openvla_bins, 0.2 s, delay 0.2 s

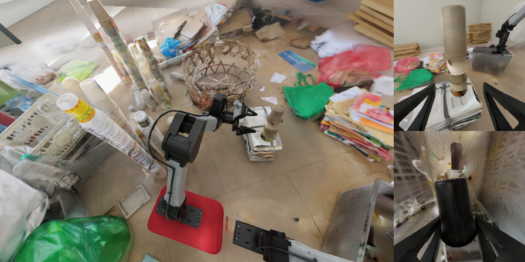R 688 474 471, 17 47 87, 80 45 -40, 57. L 258 -40 665, 97 19 -13, -23 88 -42, 87. Camera 948, -14 -49 -86

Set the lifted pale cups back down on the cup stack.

132 139 147 128 130 127 142 123 128 127 127 125 127 228
